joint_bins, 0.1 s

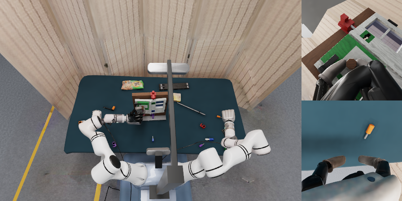R joints 22 -63 9 -94 -43 62 -53, 383 -529 107, 13 -39 -91, 99 0 14, 25, tips 14 95 118, 4 120 150, -8 78 94, -25 82 77, -43 76 77. L joints -62 -86 21 -44 120 82 137, 421 88 230, 73 -52 45, -5 -69 -72, 16, tips 17 96 113, 44 112 139, 34 75 79, 51 74 70, 61 80 51. Camera -129 49 1255, 51 -2 -86, -2 -100 0

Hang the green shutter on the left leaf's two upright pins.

128 128 128 128 128 128 128 62 128 128 128 128 128 128 128 128 128 128 128 128 128 128 128 127 130 128 122 127 125 130 0 128 128 128 128 128 128 128 128 128 128 128 128 128 128 128
